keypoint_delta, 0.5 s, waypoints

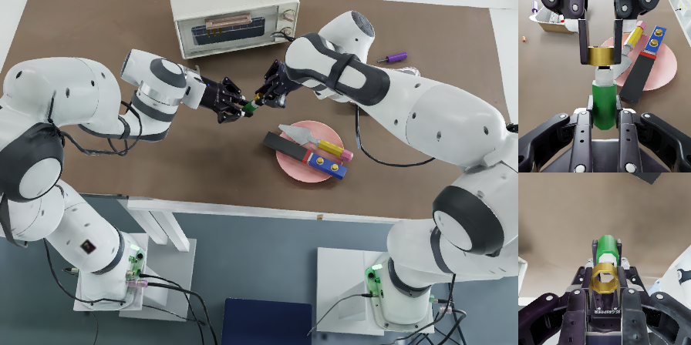R 22 944 607, -59 80 1, -2 0 -100, 26. L -11 1001 604, 82 57 -1, -1 0 -100, 26. Camera 1111, 2 92 38, 100 -2 0

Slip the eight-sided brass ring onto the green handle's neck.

R503504499501501473502501526 L493505502500501529499501477
